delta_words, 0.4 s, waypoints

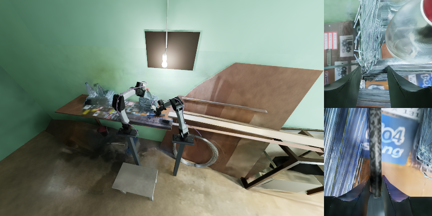R -73 912 969, -67 73 14, -3 -22 98, 19. L -260 691 1090, 8 61 79, 95 19 -25, 40. Camera 934, 0 63 77, 100 0 0

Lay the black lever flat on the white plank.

R left 5 up 19 away 3 tipleft 1 close 19 L tipaway 0 close 1
